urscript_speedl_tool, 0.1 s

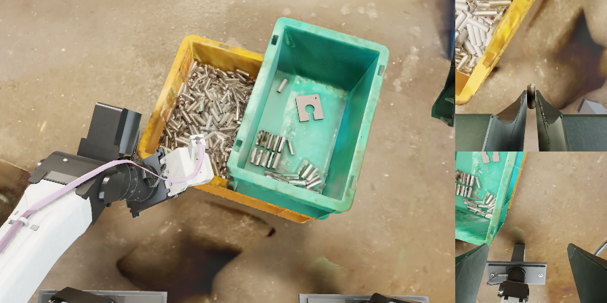R 283 396 166, -1 89 46, 100 1 1, 87. L -118 662 111, 49 86 10, 27 -4 -96, 9. Camera 907, -1 96 27, 100 1 0

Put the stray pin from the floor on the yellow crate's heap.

speedl(in_tool([0.000, 0.000, 0.000, 0.00, 0.00, 0.00]), a=5) # right
rq_move(0) # right
speedl(in_tool([0.138, -0.168, 0.034, 0.34, -0.06, -0.60]), a=5) # left
rq_move(255) # left
